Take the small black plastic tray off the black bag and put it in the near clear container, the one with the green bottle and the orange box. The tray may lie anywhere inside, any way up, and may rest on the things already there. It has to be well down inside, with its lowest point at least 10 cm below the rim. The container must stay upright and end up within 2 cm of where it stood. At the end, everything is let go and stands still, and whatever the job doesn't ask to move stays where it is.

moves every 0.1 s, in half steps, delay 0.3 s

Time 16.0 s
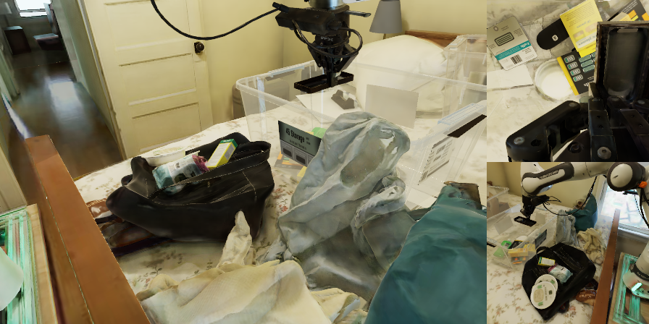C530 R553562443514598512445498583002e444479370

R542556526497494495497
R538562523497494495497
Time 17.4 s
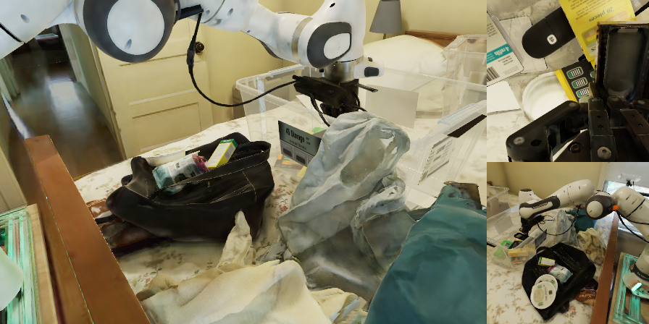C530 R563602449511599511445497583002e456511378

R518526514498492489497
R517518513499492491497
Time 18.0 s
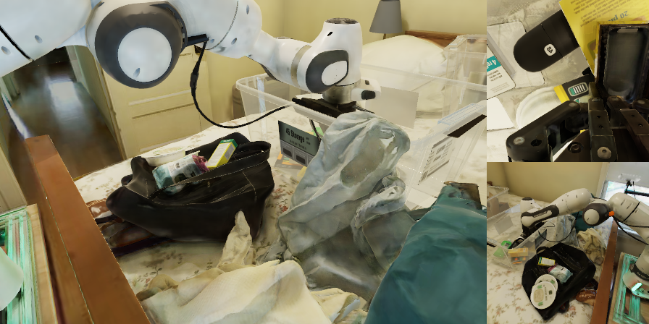C530 R563614449512599511445497583002e457520379

R513506513498492489497
R513506513498492489497
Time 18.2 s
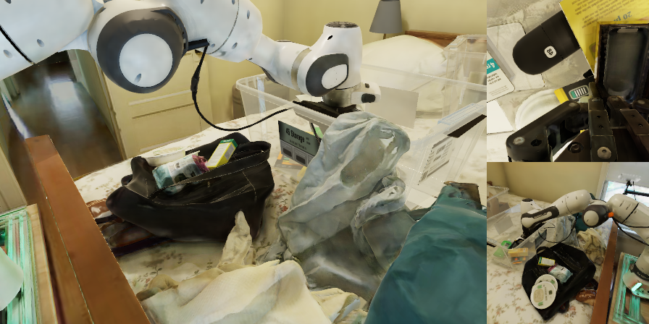C530 R563615449512599511445497584002e457521379

R513500513499494491497
R515496512499494491497
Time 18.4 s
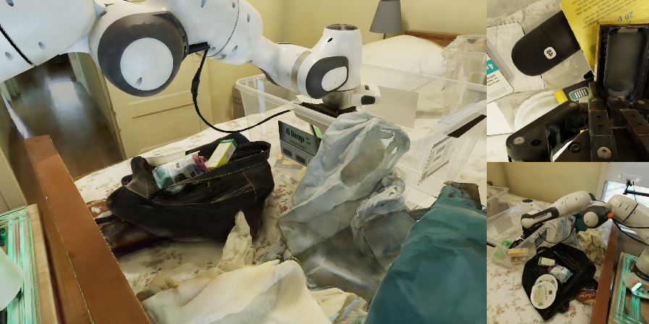C530 R563617449512599511445497583002e457522380

R515492512499494491497
R512492511499492491497
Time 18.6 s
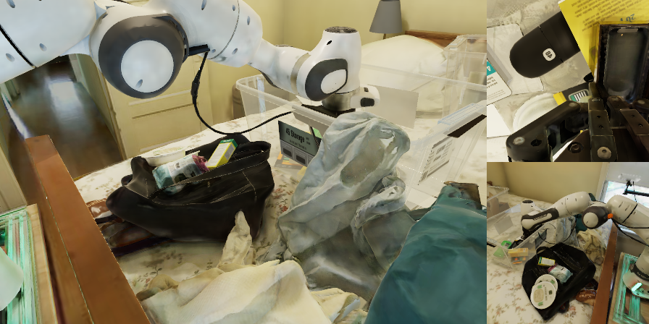C530 R563618449512599511445497583002e457523380

R512492511497492492497
R510492513497492492497
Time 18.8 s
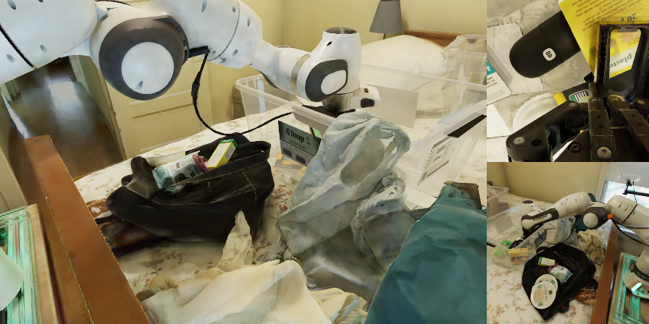C530 R563618449512599511445497584002e457523380

R509494511497494492497
R505496508499496494497
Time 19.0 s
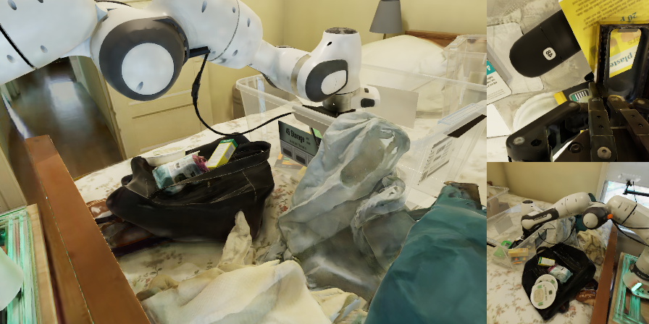C530 R564618449512599511445497583002e457524380

R503498505
hold
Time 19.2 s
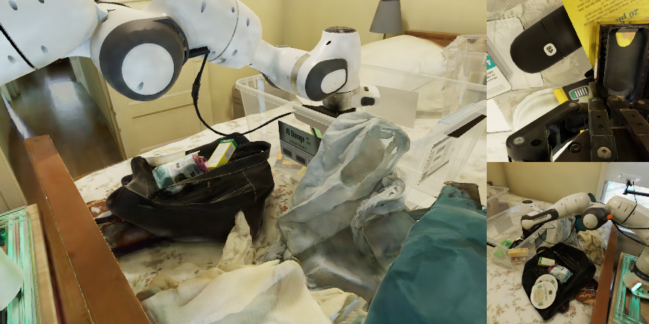C530 R564617450514598511443499582002e457524380

hold
hold
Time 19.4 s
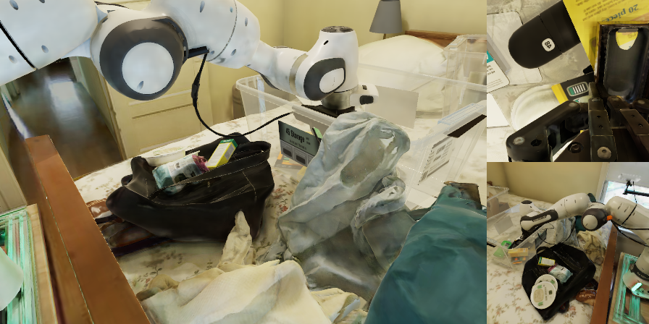C530 R565617451515598510442500582002e456524381

hold
hold
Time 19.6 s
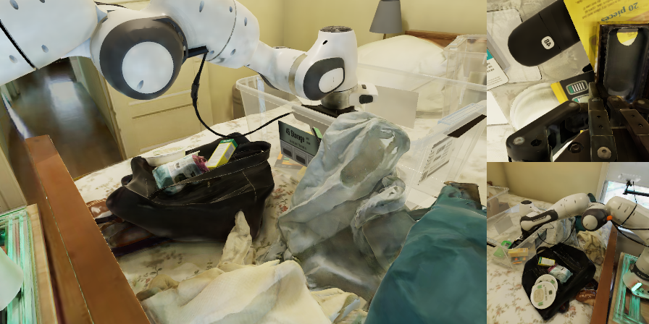C530 R565617451516598510442501582002e456524381

hold
R499500498501500502540
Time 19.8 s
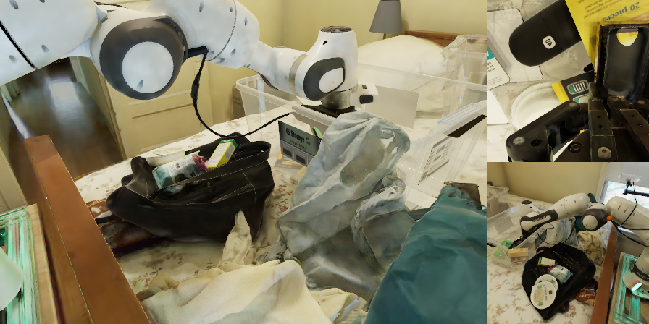C530 R565617451516598510442501582002e456524381

R499498498501500502540
R499492498501500502540
R497484499501500502540
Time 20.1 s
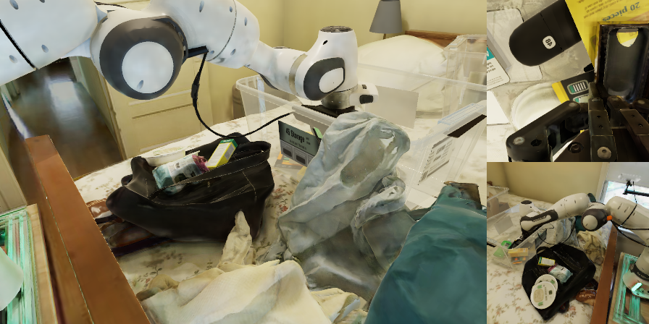C530 R565617451516598510442501582003e456524381

R496458500501500502540
R496430500501500502540
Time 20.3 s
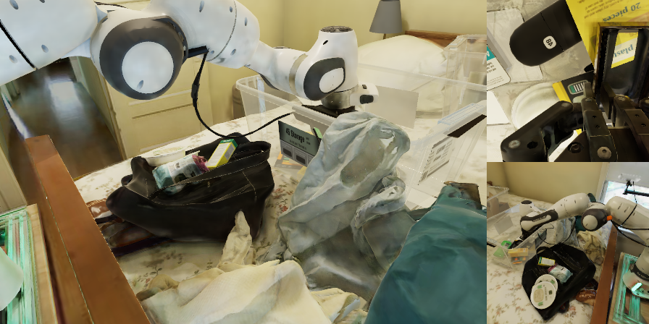C530 R565617450516598510442501582017e456524381

R493392500501500502540
R485366495500500504540
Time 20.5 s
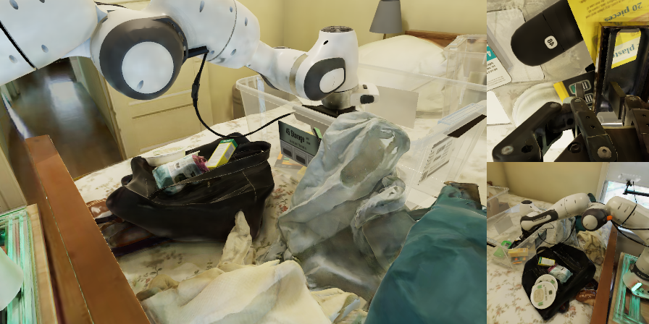C530 R565617450516598510442501582034e456524381

R472350489498500508531
R463346486496500509523
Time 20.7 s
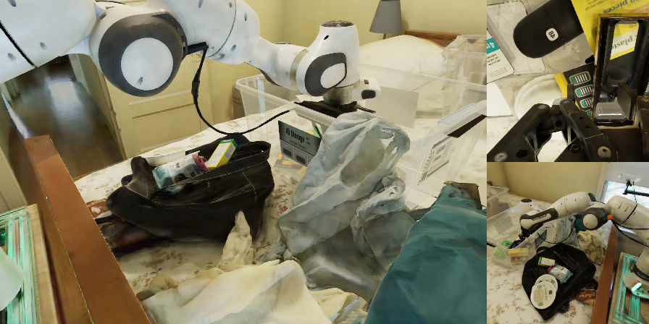C530 R567612451518598511442501582051e456522381

R456346483497500511514
R451352481497500511505
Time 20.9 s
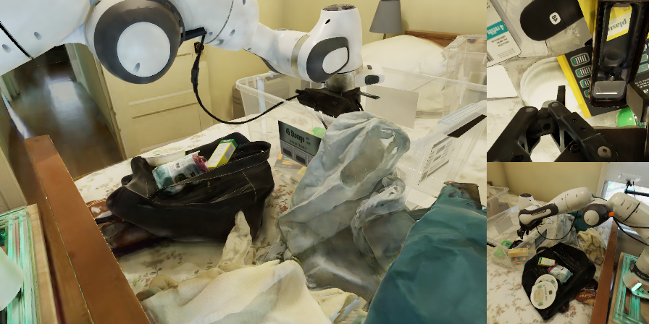C530 R568603452520597512442502582068e456517380

R445356476497500511500
R441360473497500511500
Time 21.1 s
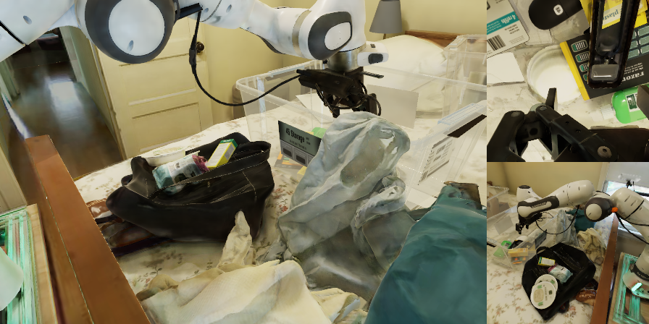C530 R568591451520597512442502582084e455510380

R438380473497500511500
R438400473499500510500
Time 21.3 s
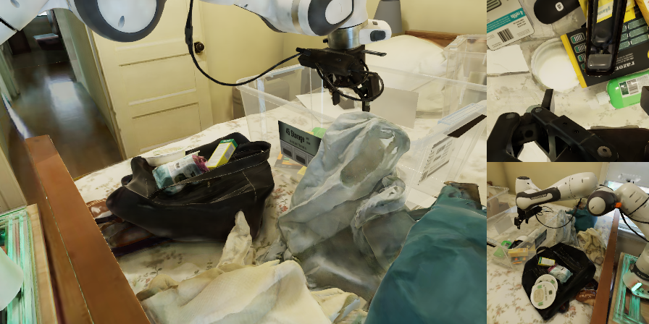C530 R567579451520597512442502582087e454503379

R446440477498500508500
R455472481498500508500
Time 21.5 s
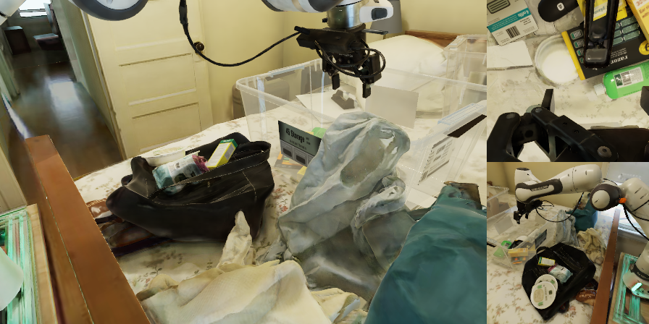C530 R566569450520597512442502582087e452497377

R463494486496500509500
R468502490498500508500
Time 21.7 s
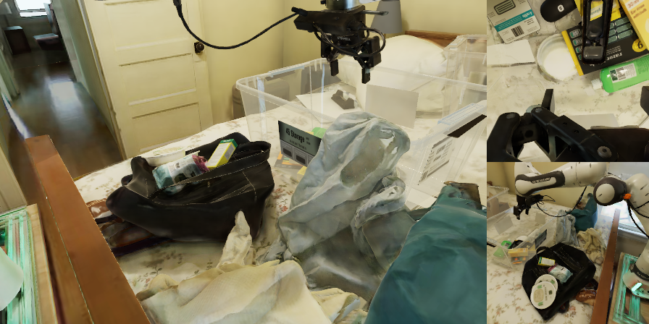C530 R564561449519597512442502582087e450491376

R471502492498500508500
R474498493500500507500
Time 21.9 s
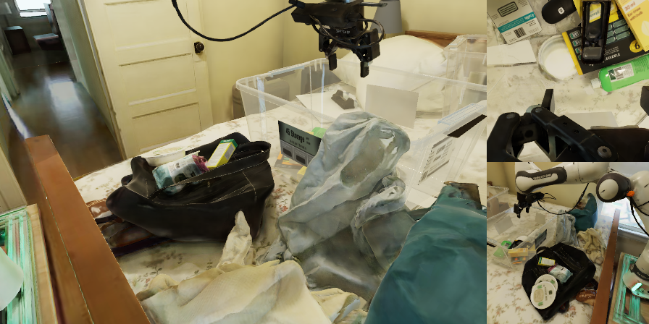C530 R562558448519597511442502582087e448488375

R478494495500500507500
R485492495
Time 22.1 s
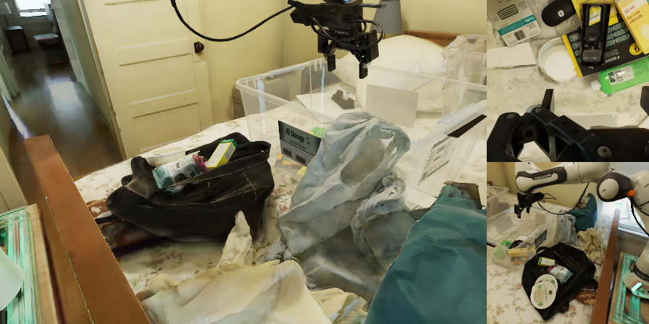C530 R562559447518598511442502582087e448488375

R491494496
hold
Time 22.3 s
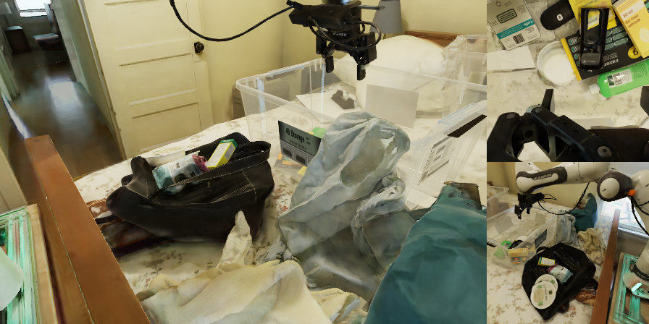C530 R560560447517598511442501582087e448487375

hold
R503504501
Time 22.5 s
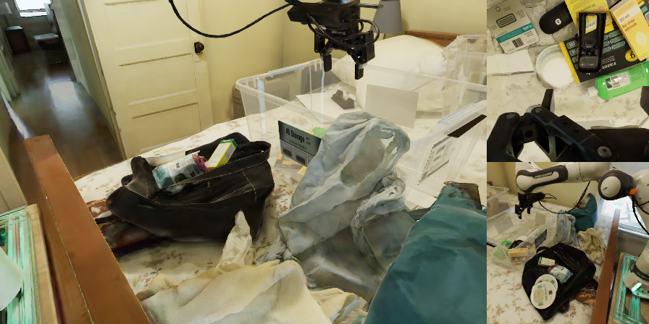C530 R559559447516598511442500582087e448486374

R504502502
R504502502
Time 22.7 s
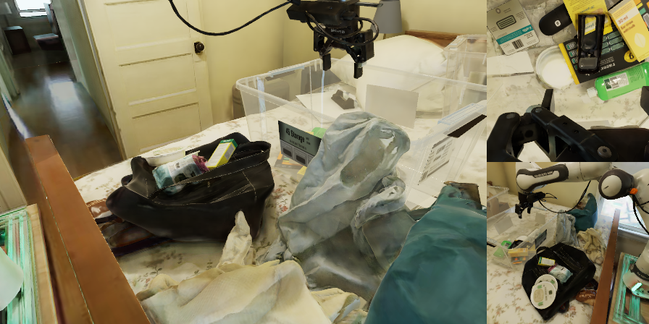C530 R558558446515598511442500582087e447485374

R504500502
R504500502
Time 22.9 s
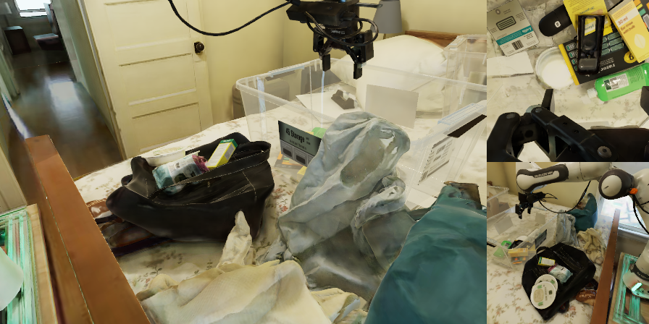C530 R558558446515598511442500582087e447485374

R504500502
R504502502
R504500502
R504500502
R504500502
R504500502
R504500502
R504500502
R504502502
R504502502
R504502502
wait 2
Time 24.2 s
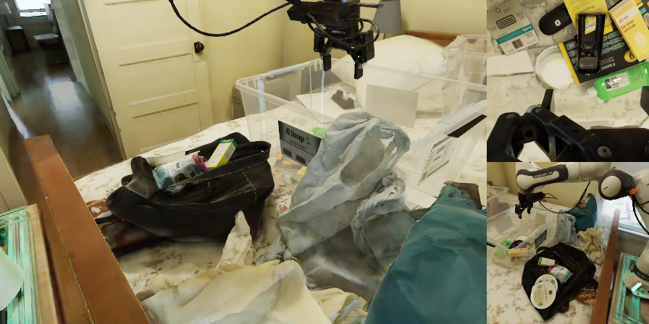C530 R559559446515598511442500582087e448486374

done
